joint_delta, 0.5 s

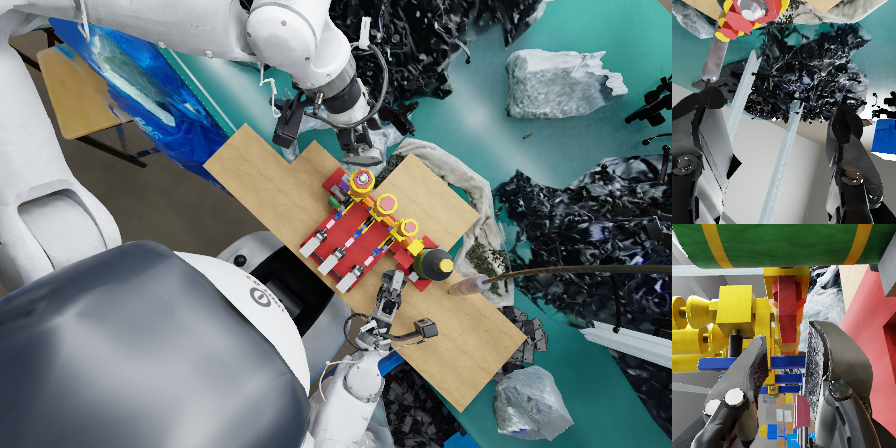R joints -126 -73 86 -110 9 -27 11, 309 -172 135, 93 37 -1, -1 0 -100, 22. L joints -50 -51 33 -101 136 11 52, 411 50 416, 6 -54 -84, 81 52 -27, 58. Camera 241 -31 985, 6 6 -100, 69 -73 0

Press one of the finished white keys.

R471575527467493496556478 L500500500500500500500501
